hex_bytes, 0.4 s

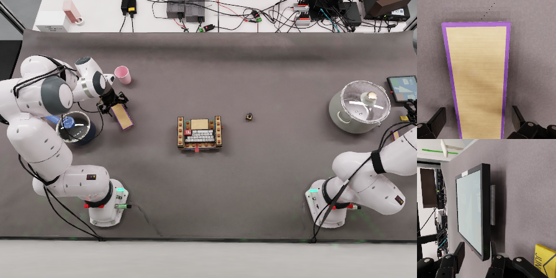R 1049 1155 614, -6 50 87, 2 87 -50, 39. L -505 1202 598, 14 96 -23, 84 0 53, 89. Camera 1214, -1 94 34, 100 1 0

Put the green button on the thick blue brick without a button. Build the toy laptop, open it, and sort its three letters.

8008008008008008009127FD8038088008008000BF
